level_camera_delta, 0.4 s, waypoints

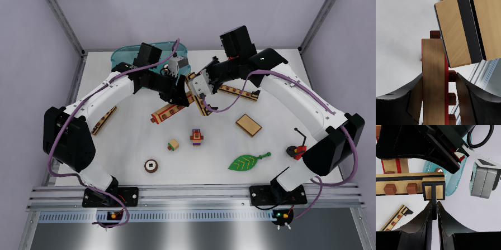R 30 581 498, -75 61 23, -43 -73 54, 5. L -21 675 462, 78 61 14, 51 -50 -70, 43. Camera 872, -1 88 48, 100 1 0

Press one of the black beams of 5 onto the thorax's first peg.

R496530480487496496495 L512472510511503490486
